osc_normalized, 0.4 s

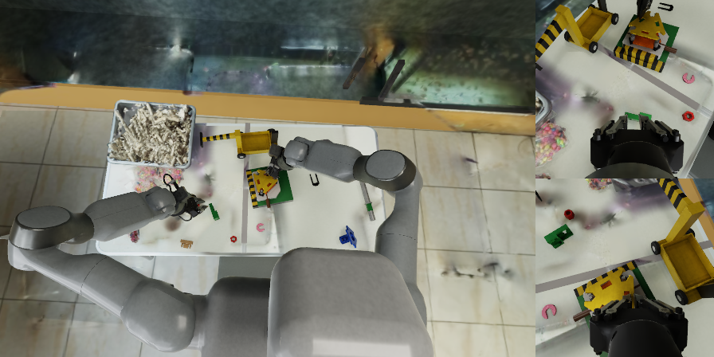R 523 55 108, 7 34 -94, 98 -20 0, 8. L 367 290 130, 26 -33 -90, -79 -62 0, 23. Camera 70 47 1388, 32 0 -95, 5 -100 1

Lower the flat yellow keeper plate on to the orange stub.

[0.000, 0.000, -0.018, 0.000, 0.000, -0.005, 1.00, 0.000, 0.000, 0.000, 0.000, 0.000, 0.000, 0.47]
